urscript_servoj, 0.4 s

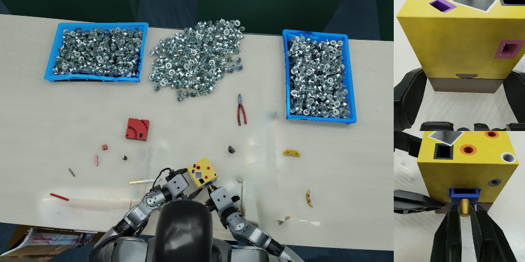R joints -4 -49 39 -44 36 27 -20, 206 -54 57, 70 50 -51, 58 -81 1, 9. L joints -9 36 -30 -24 -19 23 -16, 235 7 35, 53 -74 -41, -81 -58 -1, 72. Camera 42 -8 1158, 31 1 -95, 7 -100 1
servoj([-0.0766, -0.8502, 0.6833, -0.7659, 0.6300, 0.4692, -0.3501]) # right
rq_move(227) # right
servoj([-0.1488, 0.6318, -0.5217, -0.4273, -0.3239, 0.3976, -0.2748]) # left
rq_move(30) # left

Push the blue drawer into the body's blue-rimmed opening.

servoj([-0.1281, -0.8086, 0.6880, -0.7428, 0.6445, 0.5054, -0.3603]) # right
rq_move(255) # right
rq_move(157) # left
